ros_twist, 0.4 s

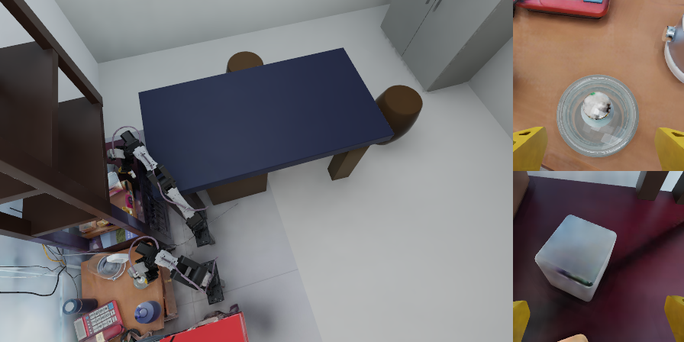R 345 -596 187, 83 0 -56, 8 -99 12, 94. L 316 25 101, 68 29 -67, 39 -92 0, 71. Camera -202 286 1568, -12 -40 -91, -96 29 0

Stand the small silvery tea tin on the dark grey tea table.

right_twist: {linear: {x: -0.003, y: 0.000, z: 0.000}, angular: {x: 0.01, y: 0.01, z: -0.02}}
right_gripper: {position: 0.094}
left_twist: {linear: {x: 0.000, y: 0.002, z: 0.003}, angular: {x: 0.00, y: 0.00, z: 0.00}}
left_gripper: {position: 0.070}
